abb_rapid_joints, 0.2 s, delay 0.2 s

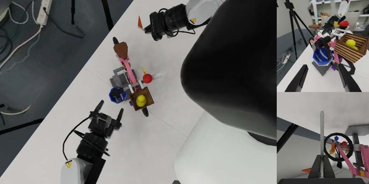R joints 122 -142 -86 -101 72 21 -129, 384 -252 171, 64 47 -60, -65 76 -10, 6. L joints -24 68 -42 -100 -25 -38 27, 299 127 244, 20 -96 -20, -98 -21 1, 73. Camera 187 109 928, 9 -13 -99, -82 -57 0
T_ROB_R: MoveAbsJ [122.5,-141.6,-85.9,-100.8,72.3,21.5,-128.8], vmax, fine, tool0;
T_ROB_R: g_MoveTo 6.3;
T_ROB_L: MoveAbsJ [-24.0,68.1,-41.7,-100.0,-24.6,-38.2,26.8], vmax, fine, tool0;
T_ROB_L: g_MoveTo 73.3;

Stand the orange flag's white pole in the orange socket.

T_ROB_R: MoveAbsJ [122.5,-153.5,-83.9,-102.1,72.5,52.5,-127.8], vmax, fine, tool0;
T_ROB_R: g_MoveTo 0.0;
T_ROB_L: MoveAbsJ [-23.9,68.2,-41.6,-100.0,-24.5,-38.3,26.9], vmax, fine, tool0;
T_ROB_L: g_MoveTo 73.8;
